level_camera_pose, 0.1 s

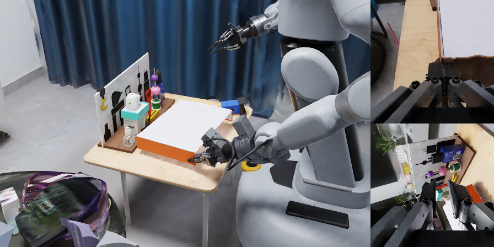R 99 546 1475, -89 40 -22, 42 91 -6, 18. L 8 718 973, -77 50 40, 46 0 89, 2. Camera 756, -1 51 86, 100 1 0
R525636619411540478542591494018 L502679493423550540546500589002

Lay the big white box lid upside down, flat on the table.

R525636619411540478542591494020 L502681493423550540546500589000
